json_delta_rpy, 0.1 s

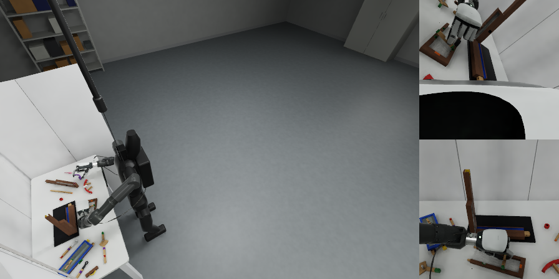R 404 -261 166, 53 80 -27, 66 -20 72, 54, tips -62 115 175, -56 191 167, -41 122 106, -58 127 97, -85 124 93. L 416 -14 30, 8 -38 -92, -19 -91 36, 8, tips -6 138 181, -6 167 177, 5 124 115, 24 130 113, 45 130 116. Camera -29 1224 1692, -37 -59 -72, -84 53 0

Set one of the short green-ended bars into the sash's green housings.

{"right": {"grip": 0.54}, "left": {"position": {"x": 0.8, "y": -1.0, "z": 1.5}, "rotation": {"roll": -0.4, "pitch": 0.4, "yaw": -0.1}, "grip": 0.00}}
